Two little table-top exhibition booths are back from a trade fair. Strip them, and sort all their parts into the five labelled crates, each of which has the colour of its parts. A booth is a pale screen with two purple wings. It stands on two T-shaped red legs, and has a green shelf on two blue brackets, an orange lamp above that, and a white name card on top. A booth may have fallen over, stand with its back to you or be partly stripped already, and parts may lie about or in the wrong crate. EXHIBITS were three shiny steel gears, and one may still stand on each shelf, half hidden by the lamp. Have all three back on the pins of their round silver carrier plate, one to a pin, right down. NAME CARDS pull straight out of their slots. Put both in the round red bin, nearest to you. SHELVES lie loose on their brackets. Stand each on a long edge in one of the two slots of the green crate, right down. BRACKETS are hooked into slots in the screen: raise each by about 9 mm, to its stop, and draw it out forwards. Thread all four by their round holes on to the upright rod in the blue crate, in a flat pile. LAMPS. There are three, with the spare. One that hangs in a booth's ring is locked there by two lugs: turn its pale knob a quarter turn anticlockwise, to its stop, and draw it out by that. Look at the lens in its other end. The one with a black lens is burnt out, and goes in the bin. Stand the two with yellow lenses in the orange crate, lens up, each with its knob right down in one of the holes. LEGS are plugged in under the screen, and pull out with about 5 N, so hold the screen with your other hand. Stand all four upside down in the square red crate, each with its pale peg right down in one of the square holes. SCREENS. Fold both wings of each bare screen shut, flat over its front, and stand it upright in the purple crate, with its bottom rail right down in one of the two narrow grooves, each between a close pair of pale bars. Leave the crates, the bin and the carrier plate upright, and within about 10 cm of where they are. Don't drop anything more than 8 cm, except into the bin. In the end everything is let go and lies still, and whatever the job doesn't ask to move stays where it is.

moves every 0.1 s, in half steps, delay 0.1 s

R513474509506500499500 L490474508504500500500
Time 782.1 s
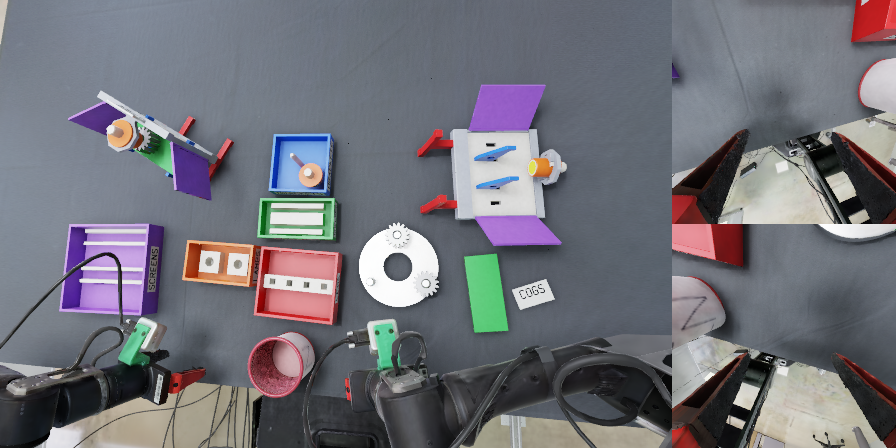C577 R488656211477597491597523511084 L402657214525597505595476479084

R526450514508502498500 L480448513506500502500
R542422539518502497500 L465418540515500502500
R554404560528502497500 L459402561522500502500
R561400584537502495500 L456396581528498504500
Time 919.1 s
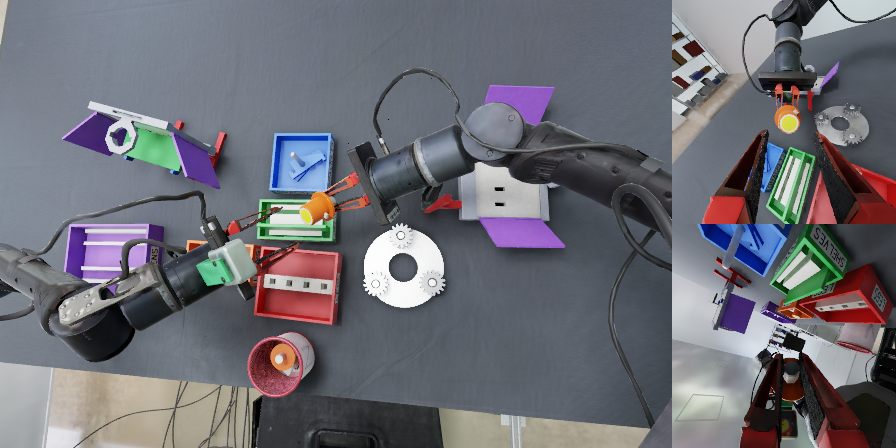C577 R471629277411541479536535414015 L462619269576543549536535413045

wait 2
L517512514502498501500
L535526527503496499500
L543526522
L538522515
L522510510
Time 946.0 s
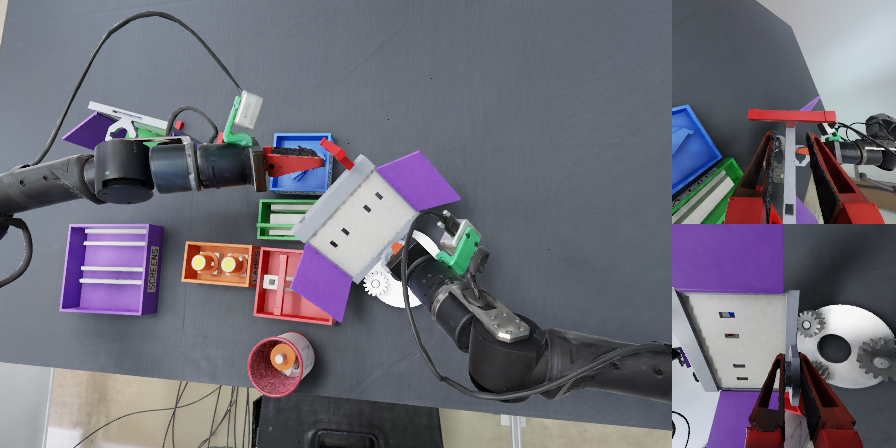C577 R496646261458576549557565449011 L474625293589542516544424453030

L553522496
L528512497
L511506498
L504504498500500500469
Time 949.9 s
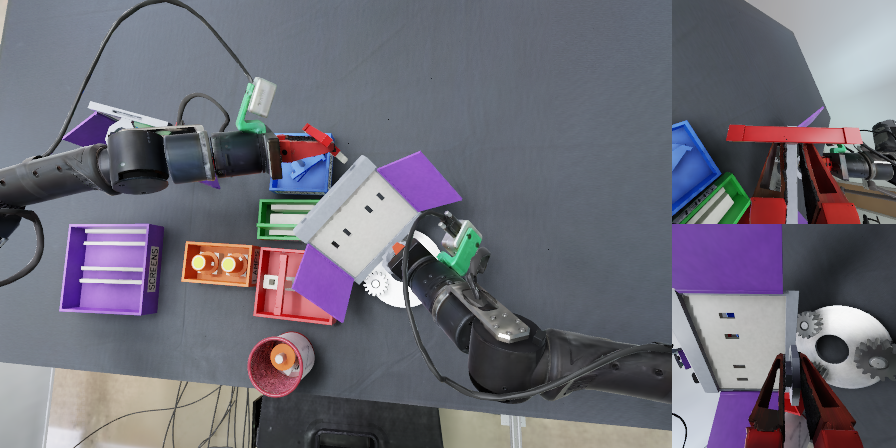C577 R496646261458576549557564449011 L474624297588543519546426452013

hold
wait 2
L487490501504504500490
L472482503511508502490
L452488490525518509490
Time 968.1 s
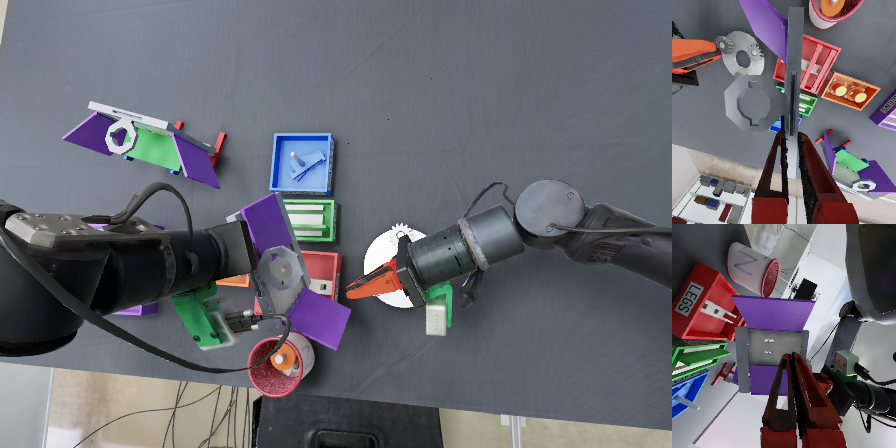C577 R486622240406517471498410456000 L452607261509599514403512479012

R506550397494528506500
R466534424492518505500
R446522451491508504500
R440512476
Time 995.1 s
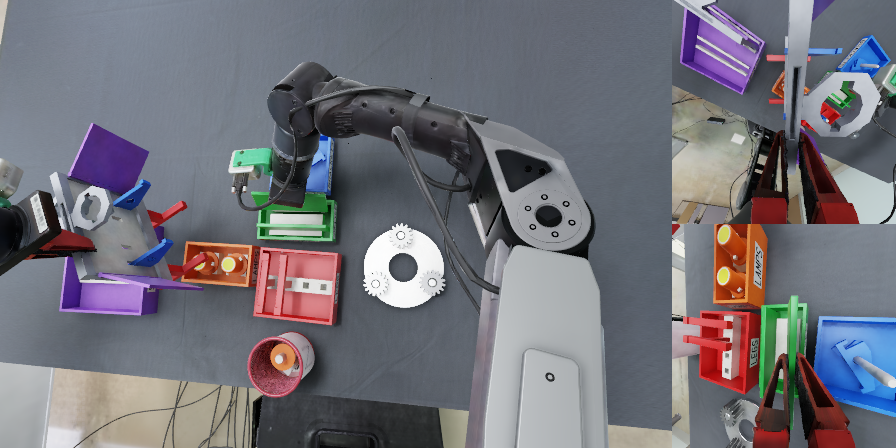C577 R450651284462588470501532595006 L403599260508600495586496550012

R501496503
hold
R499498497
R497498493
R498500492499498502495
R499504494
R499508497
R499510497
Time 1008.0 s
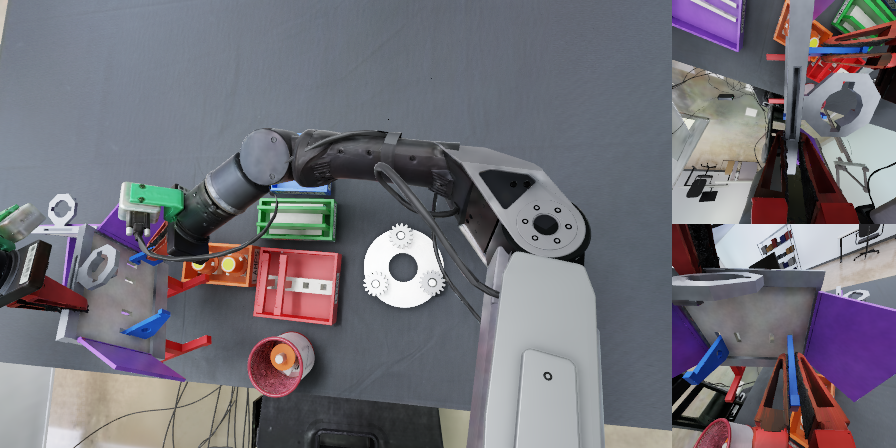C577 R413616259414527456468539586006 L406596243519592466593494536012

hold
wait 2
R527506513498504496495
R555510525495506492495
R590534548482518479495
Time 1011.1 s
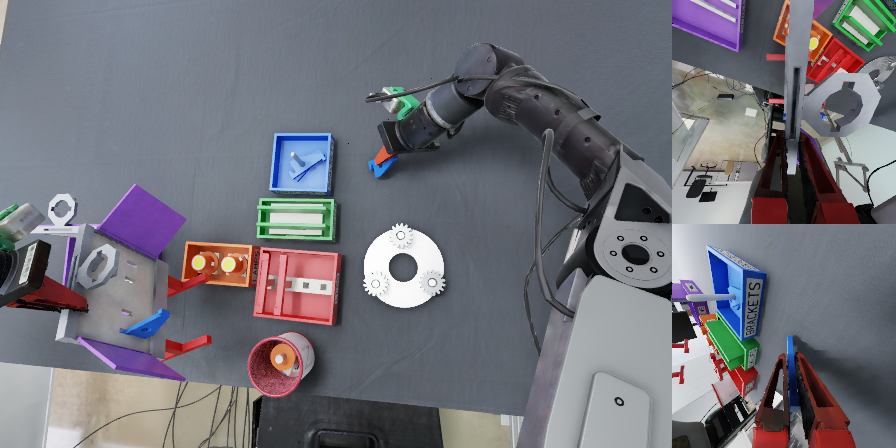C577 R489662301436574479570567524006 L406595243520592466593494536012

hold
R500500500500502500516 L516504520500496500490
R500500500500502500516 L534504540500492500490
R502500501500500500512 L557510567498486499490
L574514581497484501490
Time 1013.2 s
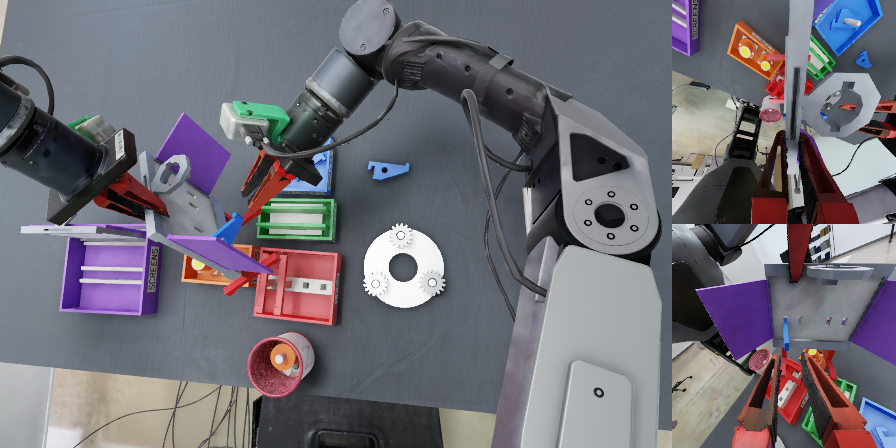C577 R450609274430524433446543572020 L429598270527591468583495555012

R497500498
hold
hold
R501500498501504498500
R505502496501506498500
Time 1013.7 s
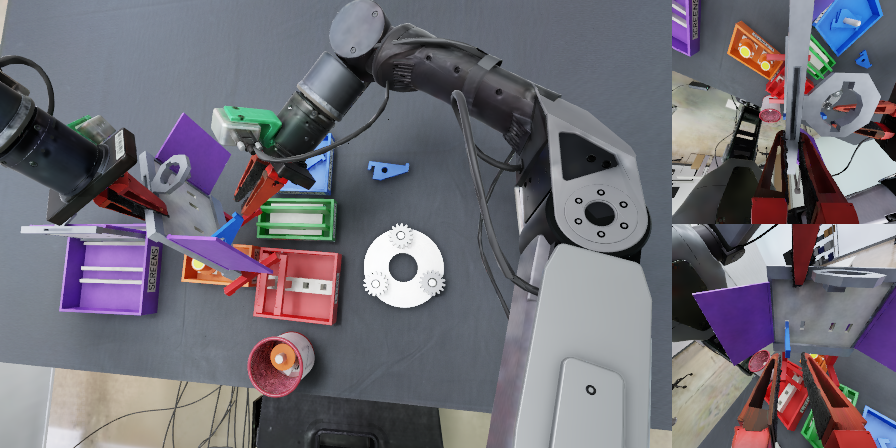C577 R448609273430524433445542572020 L429598270527591468583495555012

R509504494501506498500
R509508494501510498500
R507506493501510498500
R508504491502508497500
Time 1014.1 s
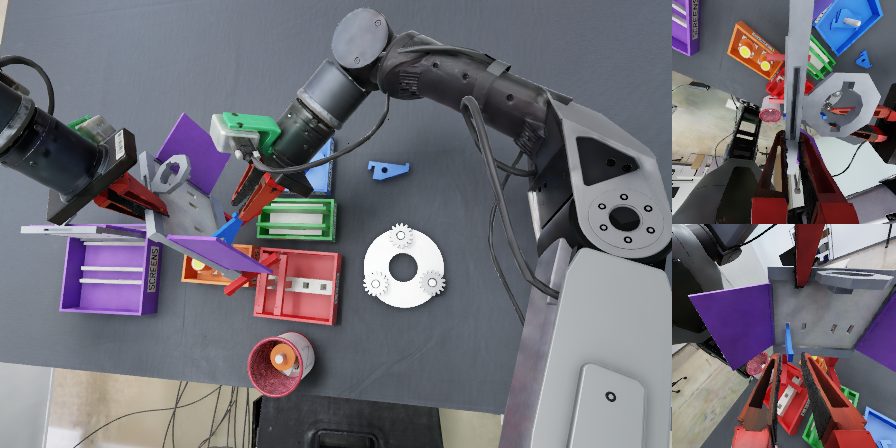C577 R449609271427525436449541575020 L429598270527591468583495555012

R499506487501508498500
R489508484503506499500
R472516470
R455520459
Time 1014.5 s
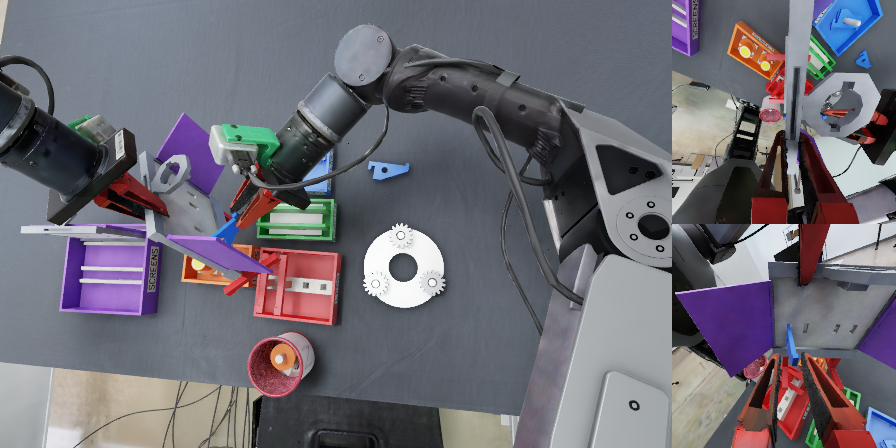C577 R446610268425527440452540578020 L429598270527591468583495555012

R456518460
R465514469
R480508480
R492504490
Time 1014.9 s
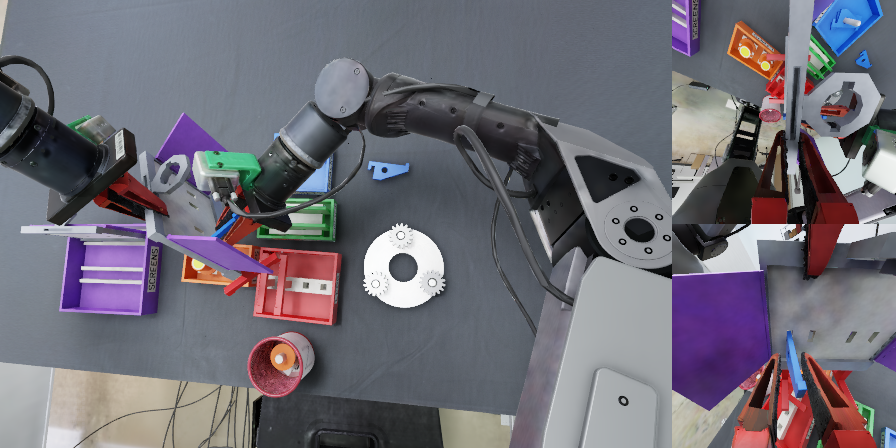C577 R441613263425527440452540578020 L429598270527591468583495555012

R497502498498500499479
R497502498498500499479
R497502498500500500492
R498502496500500500495
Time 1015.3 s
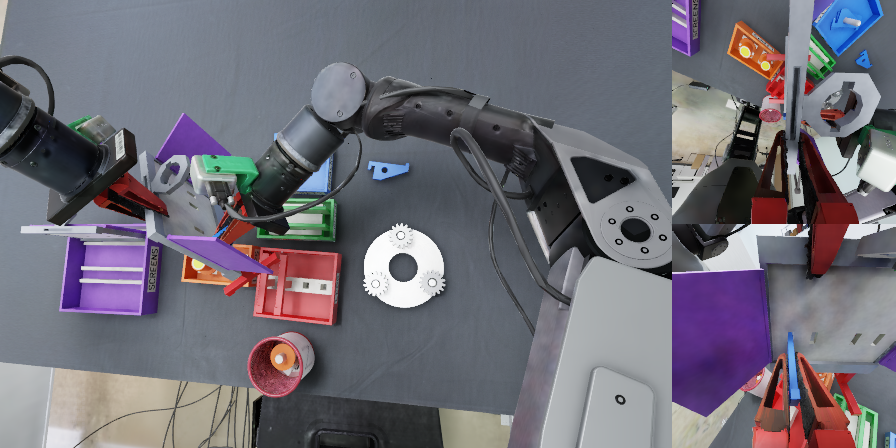C577 R440613263425527440452541578006 L429598270527591468583495555012

R497500498500500500495
R498500499500500500495
R498492503
R496484507
R495480508
R495478508
R497484505
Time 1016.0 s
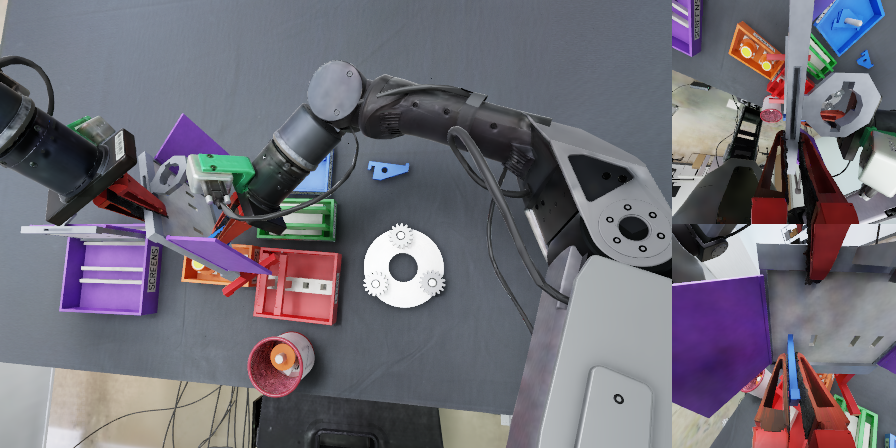C577 R439611263425527440452541578006 L428598269526591468583495555012

R498490503
R501494503
R501494503
R499494502
R499494502
R501494503
R499494502
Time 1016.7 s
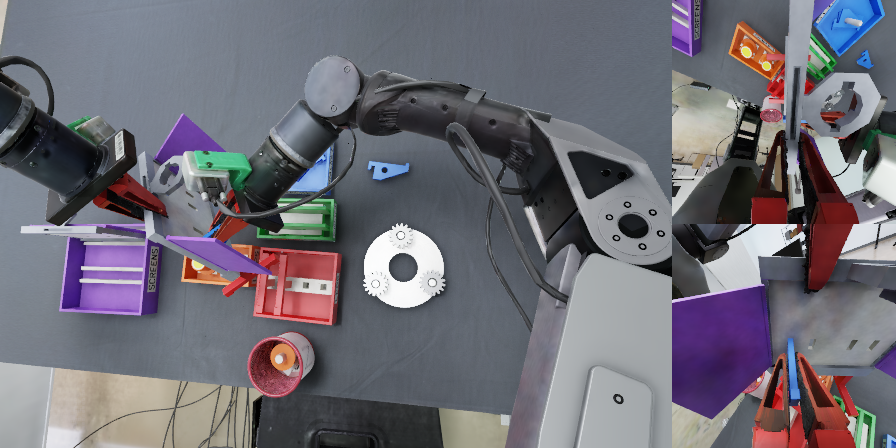C577 R439611264425527440452541578006 L428598269527591468583495555012

R499494502
R500496500
R500496500
hold
R503498502
R508498505
R512498510
R517498514
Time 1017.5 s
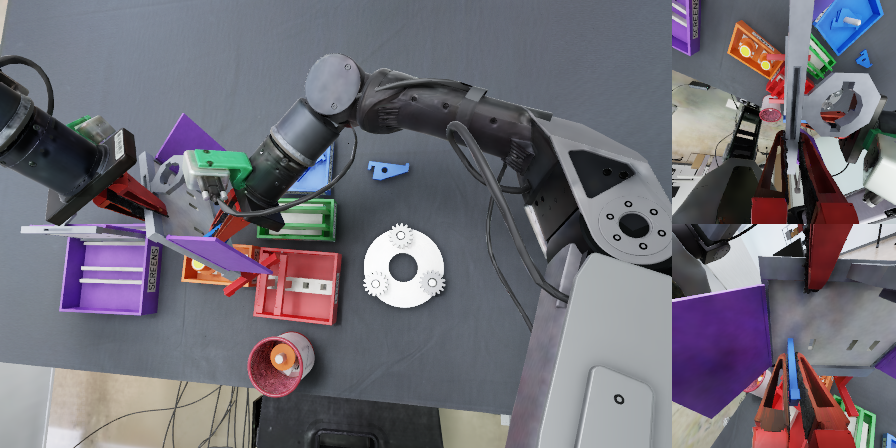C577 R440610264426527439452541577006 L429598270528591468583494555012

R523500517
R528500520 L497502498
R522500514 L496502500
R515500510 L496502500
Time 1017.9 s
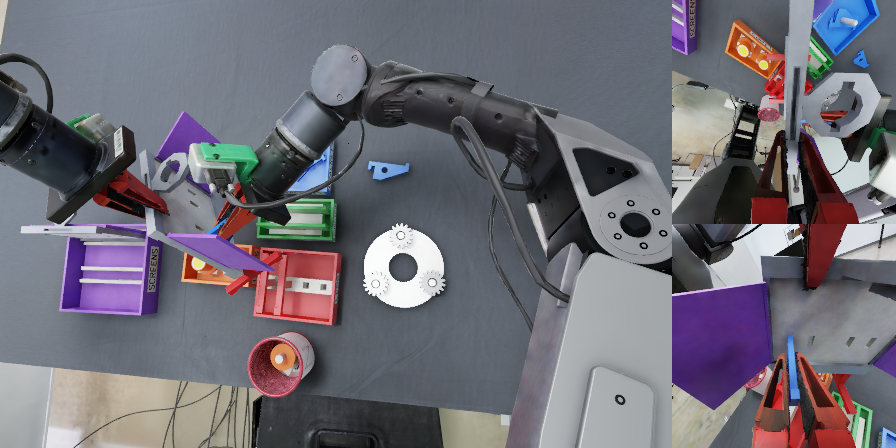C577 R442610266426527438451541577006 L429597270528591468583494556012

R510502506
R510502506
R510502506
R508502505
R503508502 L508498503
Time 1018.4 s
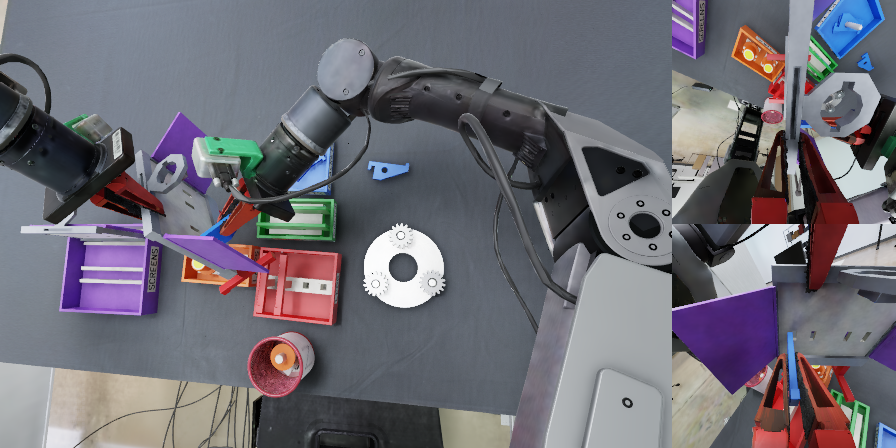C577 R444609267425526439452541577006 L427599270525591468584496555012

R501508498 L509496501
R499508497 L504496500
R499506497 L503496499
R500502500
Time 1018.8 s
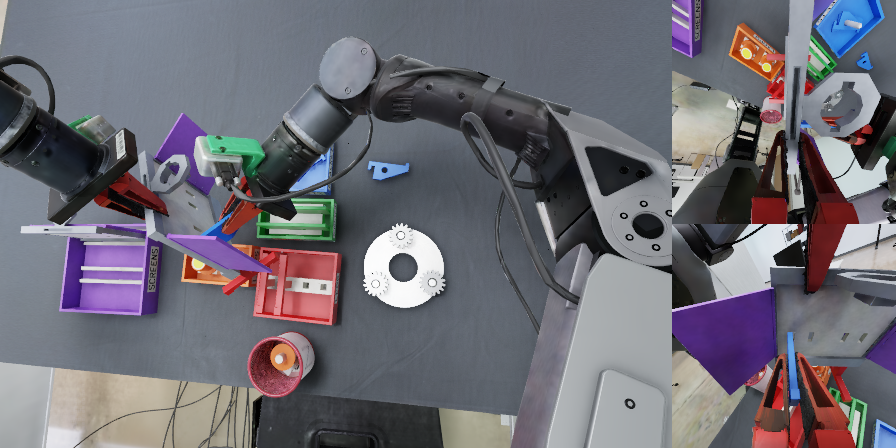C577 R444609267425527439452541578006 L428599270526591468583495555012

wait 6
R518506516506500499495
R538512534513500499495
R555536563537502490495
R562556585557502484495
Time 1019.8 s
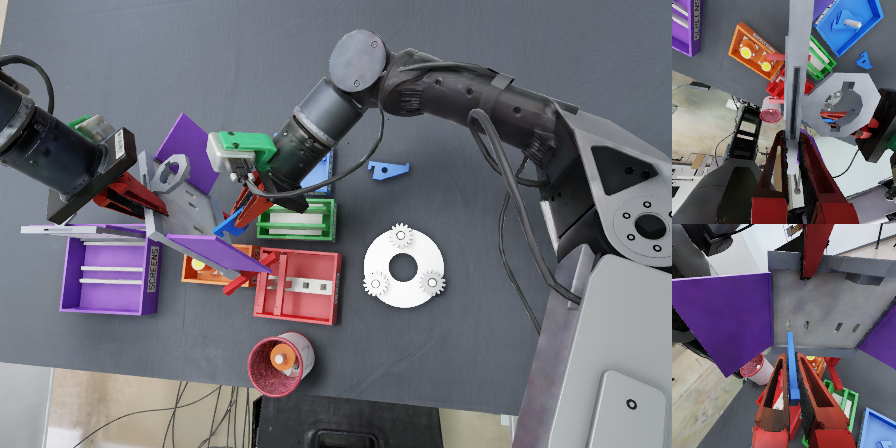C577 R451616274427541445452528583006 L428598270527591468583495555012

R564560597567502484495
R563560599570502483495
R560564595570502483495
R562566589569502485495
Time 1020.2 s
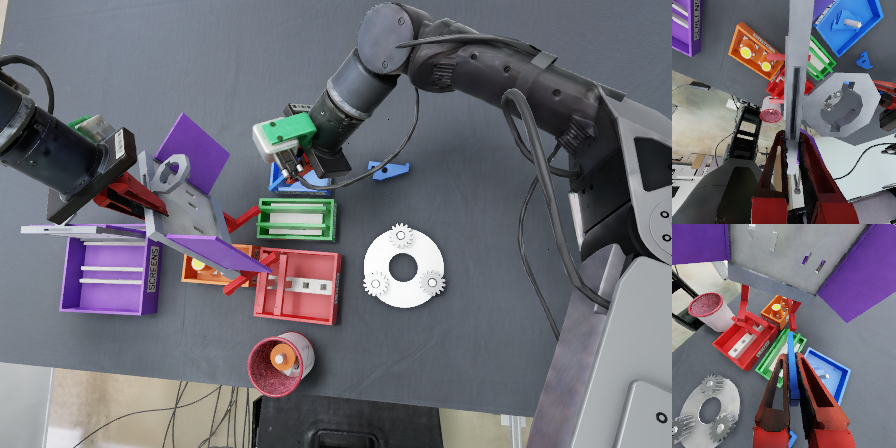C577 R462629292433568469453494588006 L428598270527591468583495555012

R561566586569500485495
R564568586569500485495
R563572583569502485495
R563572580566502485495
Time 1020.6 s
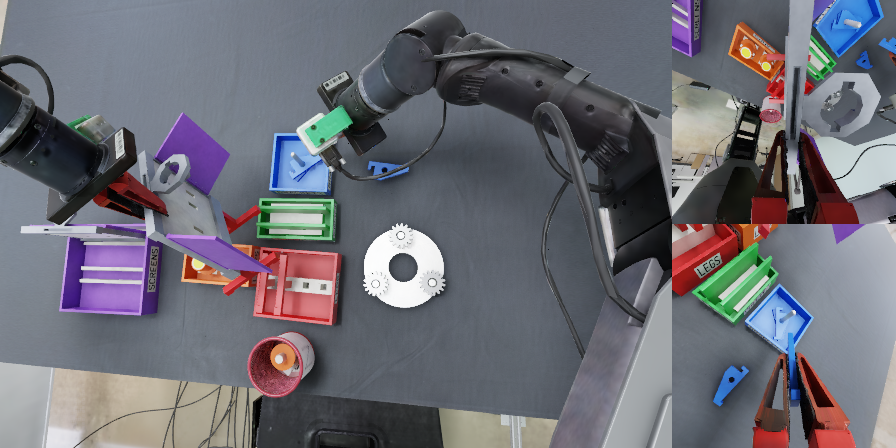C577 R474642312443581510450455574006 L428598270527591468583495555012

R562572575562502485495
R559574571559502485495
R535564541538500493495
R516556515517500496495
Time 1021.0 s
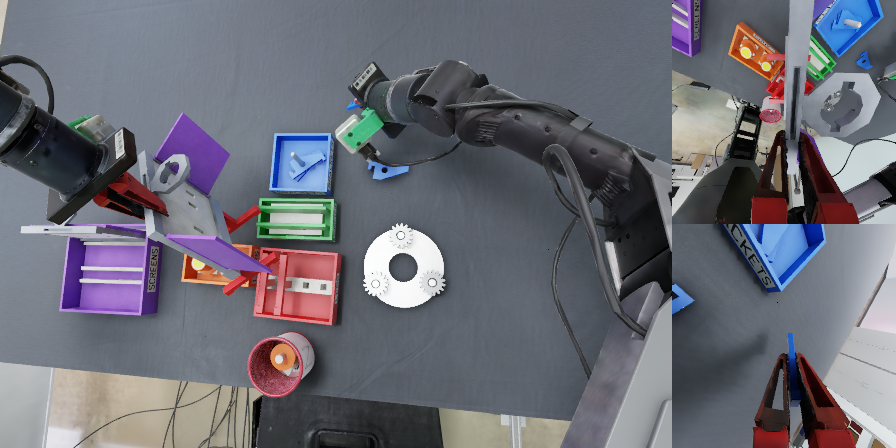C577 R484656327450575543444434551006 L428598270527591468583495555012

R503544502506500499495
R496534500
R489518498
R488504500
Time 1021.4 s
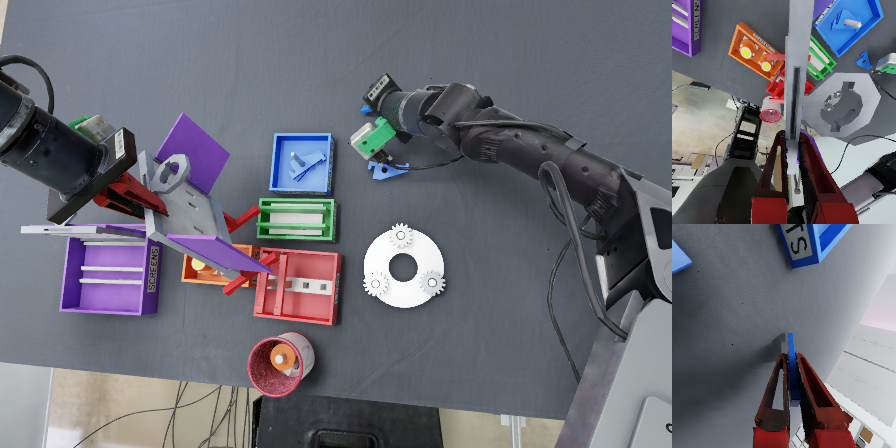C577 R486661328451575545444434550006 L428598270527591468583495555012

R491498499
R493496500
R493496500
R493496500
R494498501
R494498501
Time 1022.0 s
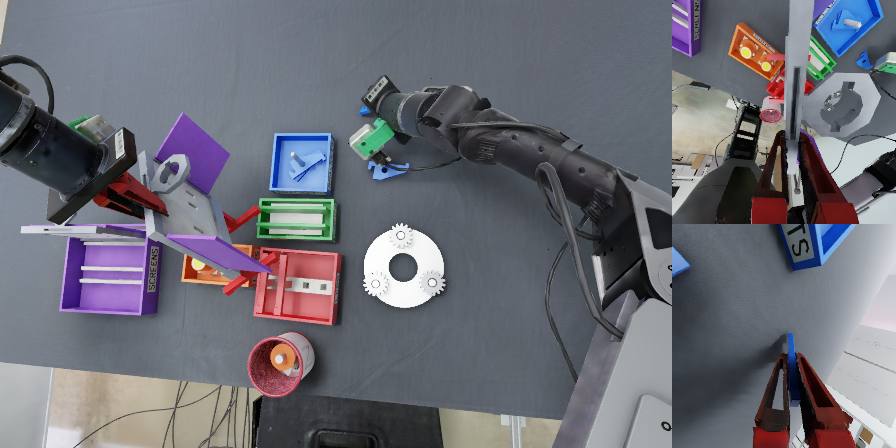C577 R486661328451575545444434550006 L428598270527591468583495555012

R496498500
hold
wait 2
R500500500500500500516 L500474496499492494490
R500500500500500500516 L499448490497482486490
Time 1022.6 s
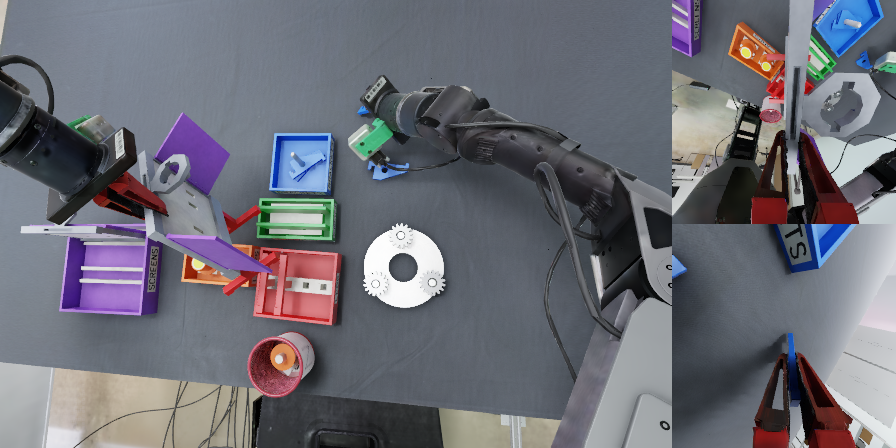C577 R485661328451575545444434549009 L429597269528590467582494556012

R500500500500500500512 L495412490495470478490
L490392489494460472490
R515478491 L490382489493458470490
R529456481 L490382489493458470490
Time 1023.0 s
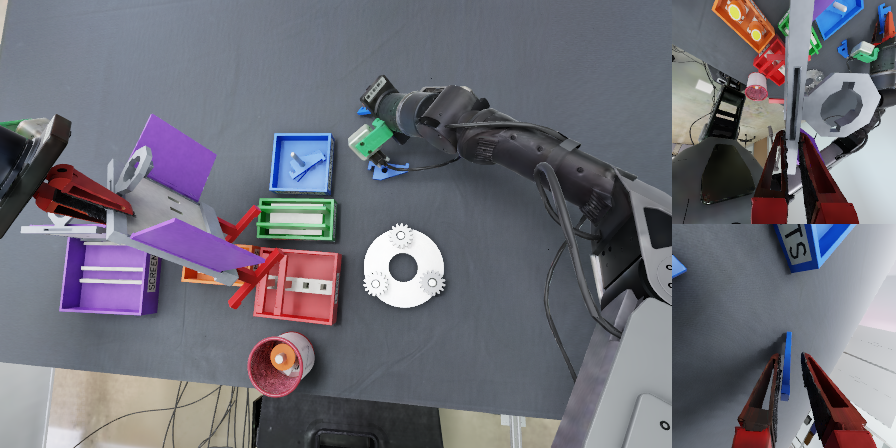C577 R484660326450574544444433550020 L430577266552581472564485575012

R528446468486500508500 L490406494496466476490
R528446463471502512500 L490428496497474482490
R505448458455502519509 L494464498498486492490
R484452459447500523509 L496488500
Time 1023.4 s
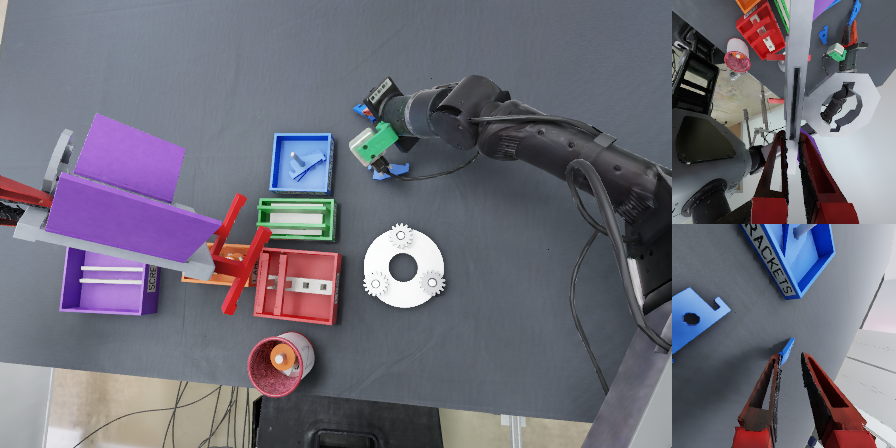C577 R485650315440577523452442566026 L429562264566573480548480586012

R475452458440500528506
R465452451435500532500
R456456446431500534500 L498500503
R455462440428498535500 L498500503
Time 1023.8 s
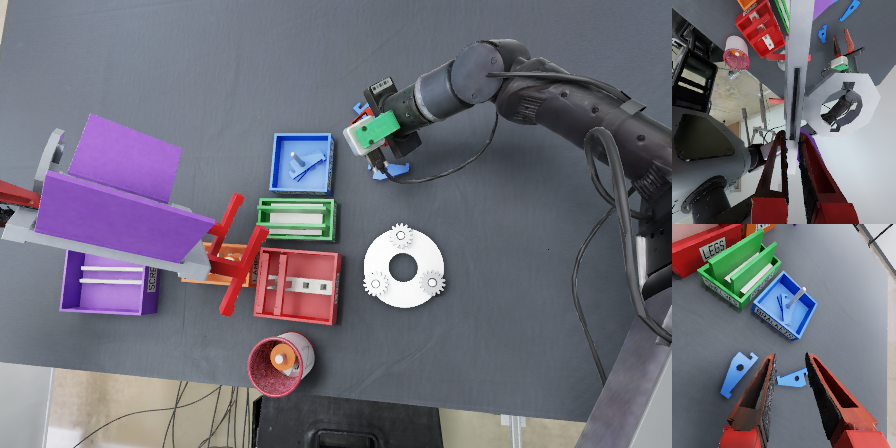C577 R479641304423563488463471588029 L429562264565573480548480586012

R453462439426498534500
R452464438426496534500
R451466436426496534500
R449466434426498534500
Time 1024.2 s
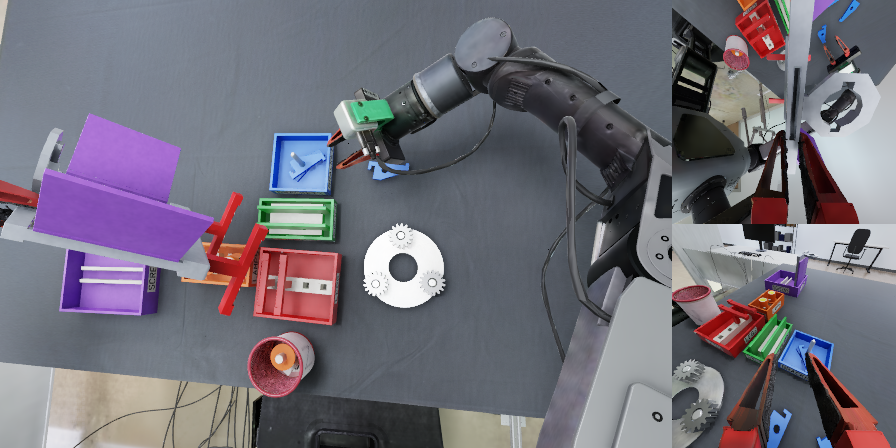C577 R471631292411528463464511593029 L429562264566573481547480586012

R451466431425496535500
R454466431425496535500
R459468431425498535500
R462468429425496535500
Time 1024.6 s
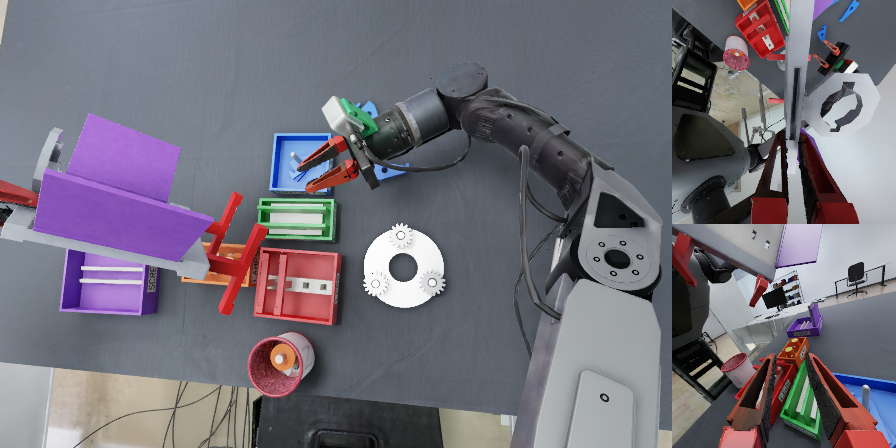C577 R462621280410483459456546577029 L429562264566573481547480586012

R464468430425496535500
R463466431426498534500
R464472441444498524500
R468476454463498517500
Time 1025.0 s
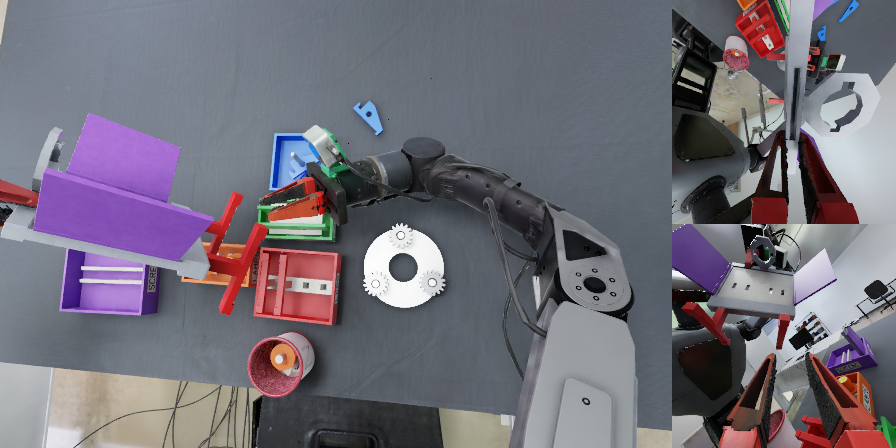C577 R453614269418451471444563553029 L429562264566573481547480586012

R485486476481500507500
R499496490493500503500
R507502500
R506502502
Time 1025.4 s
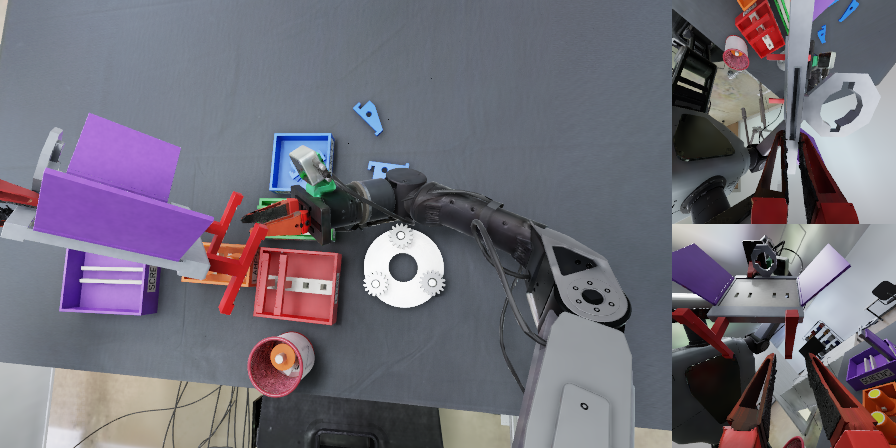C577 R450611267420446475441565548029 L429562264566573481547480586012

R506504502
R504502500
R504500500
hold
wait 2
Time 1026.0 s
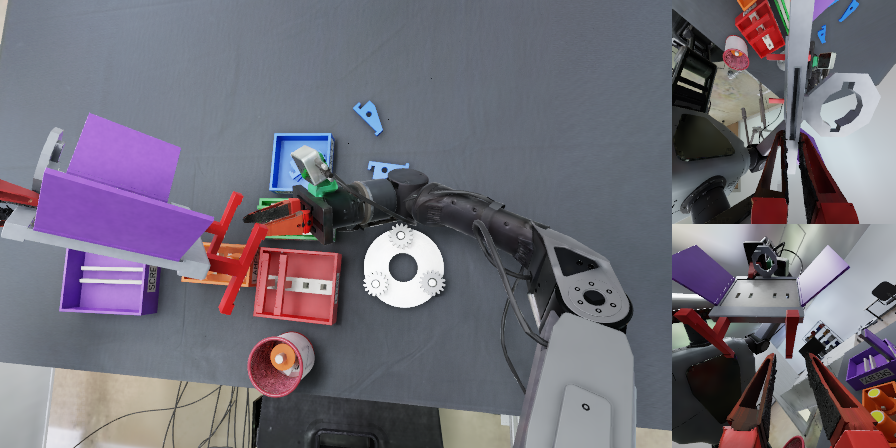C577 R451611267420446475441566548029 L429562264566573481547480586012

hold
R486488500503500499500
R469474500506500502500
R458466495
R454462490
R459470486
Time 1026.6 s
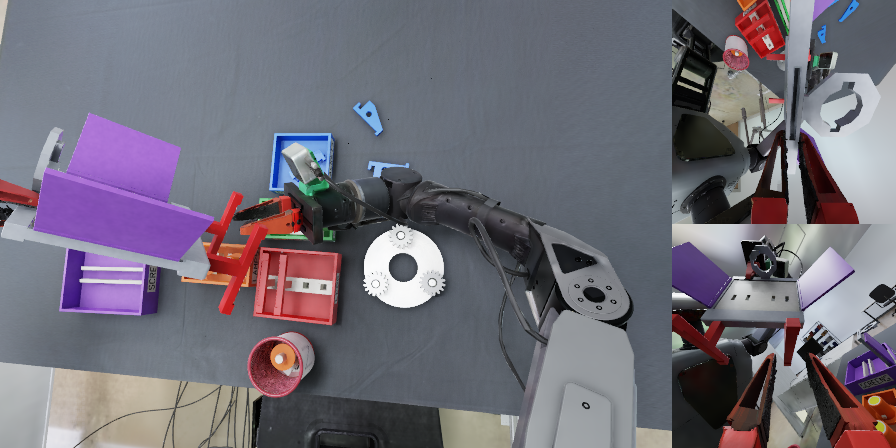C577 R446608266419447476442565550029 L429562264566573481547480586012

R469478490
R482486495
R489490498
R494494498501498498470
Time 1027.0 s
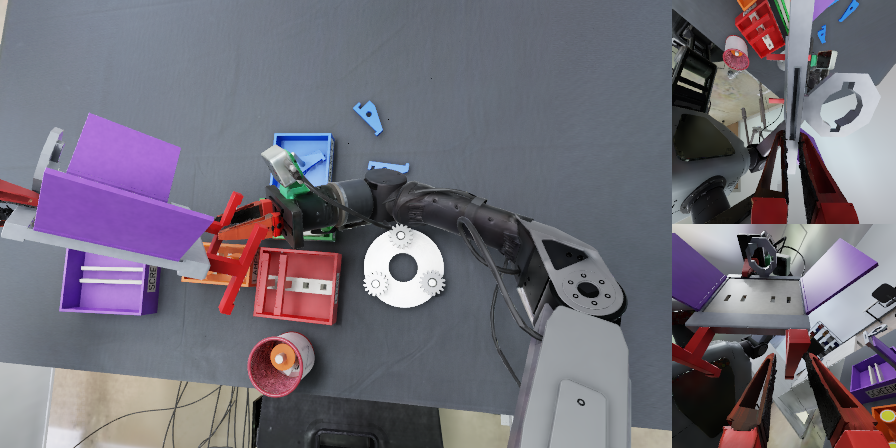C577 R443605265420446475442564549029 L429562264566573481547480586012

R494496498501498498470
R494496498502498501484
R494496498502498501489
R494496498500498500489
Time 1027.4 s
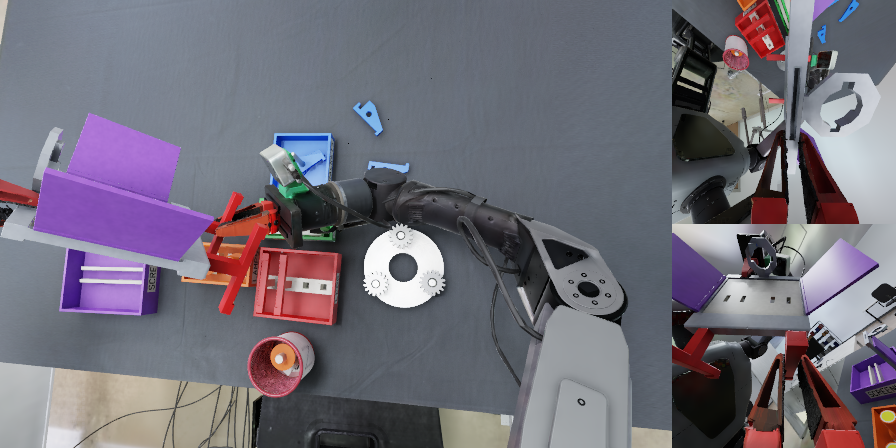C577 R443605265419447475442565549012 L429562264566573481547480586012

R495496497500498500489
R496498500
R497496498
R497498498
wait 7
R507508497
R514518497
R517522496501502498490
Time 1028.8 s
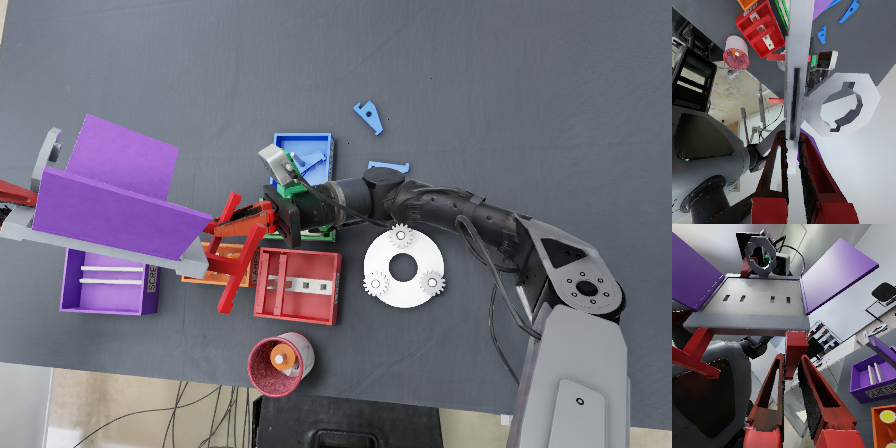C577 R443605265420447473441564549012 L429562264566573481547481586012

R520524498499502497490
R522524500
R524526499499502494490
R522524500499502494490
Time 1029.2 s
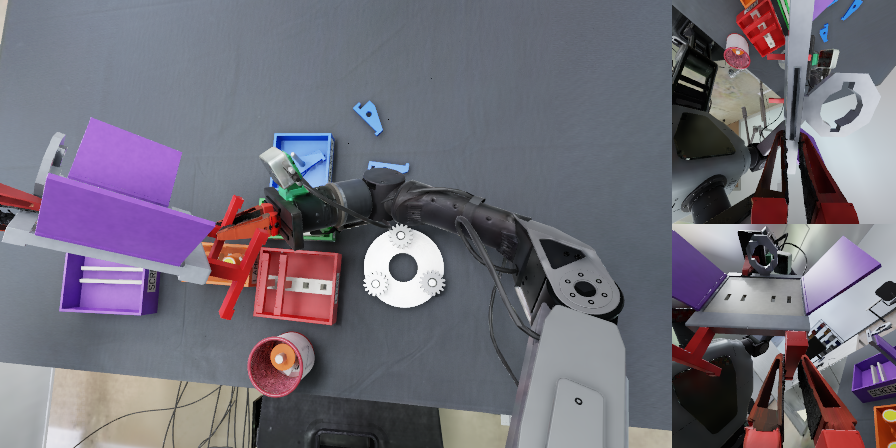C577 R443606264420446473440564548012 L429563263566573480548481586012

R523526501500502493490
R523528501499504494490
R525528502500504496490 L498496503
R525528502500504496490 L498496503
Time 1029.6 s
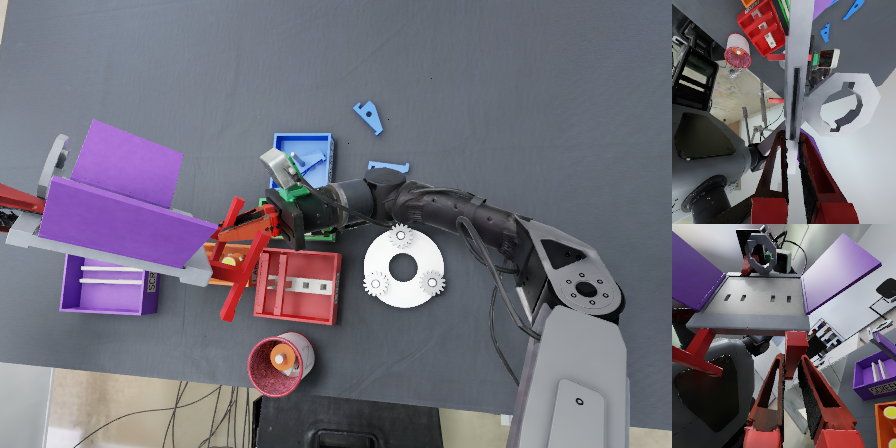C577 R443606264420447472440564548012 L429563263565573479548482586012

R523526501500504496490 L496498502
R523526501 L498498503
R524526499 L498498503
R524526499
R518526502500504496490
R518524502500504496490
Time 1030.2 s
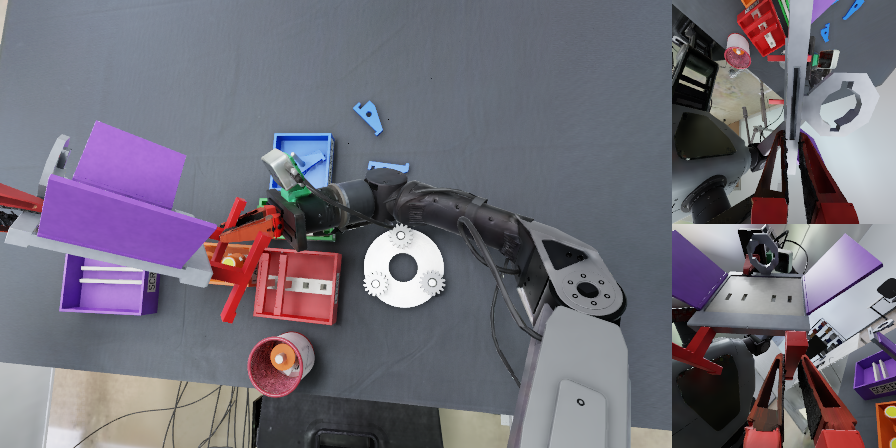C577 R444606264420446472440564548012 L429563263565573479548482586012

R518524502500504496490
R520528498500506493490
R524530496500506493490
R524526499501508491490
R522524502501510491490
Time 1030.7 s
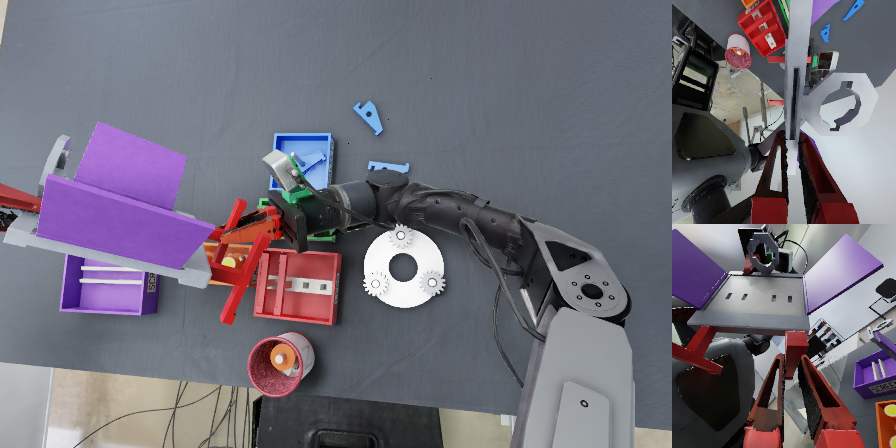C577 R444606263419447473441565548012 L429563263565573479548482586012

R519528503500506493490
R516530501500502496490
R515530502
R516530501
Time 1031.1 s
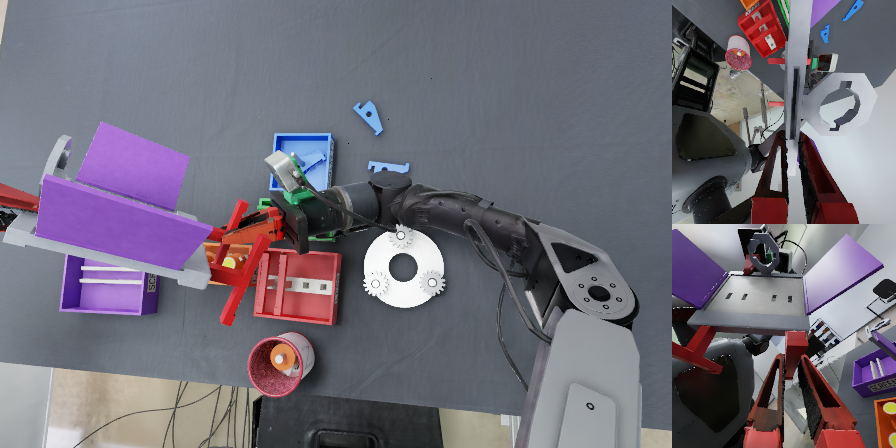C577 R444606263419448473442565548012 L429563263565573479548482586012

R516528501500504496490
R516528501500504496490
R516528501500504496490
R516528501500504496490 L501496498
R516528501500504496490
R516528501500504496490
R516528501500504496490
R516528501500504496490
R520530498500506493490
R524532499499506490490
R524530499500506488490 L500496500
